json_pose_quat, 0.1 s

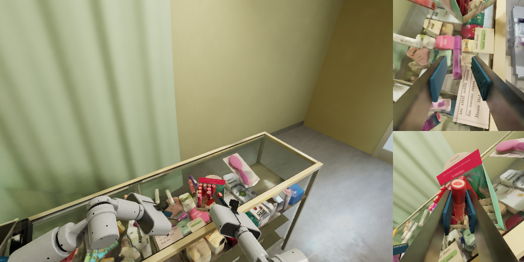R 558 -89 93, 93 30 -23, 13 -82 -55, 16. L 501 88 52, 42 -49 -76, -75 -66 0, 32. Base. Camera 52 0 697, 86 -1 -50, 0 -100 1
{"right": {"position": [0.558, -0.089, 0.093], "rotation": [0.274, -0.776, 0.113, -0.556], "gripper": 0.016}, "left": {"position": [0.501, 0.088, 0.052], "rotation": [0.144, 0.855, -0.388, 0.312], "gripper": 0.032}, "base": [0.000, 0.000, 0.000]}

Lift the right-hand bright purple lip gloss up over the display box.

{"right": {"position": [0.561, -0.088, 0.090], "rotation": [0.275, -0.780, 0.113, -0.551], "gripper": 0.000}, "left": {"position": [0.503, 0.088, 0.048], "rotation": [0.143, 0.857, -0.387, 0.310]}}
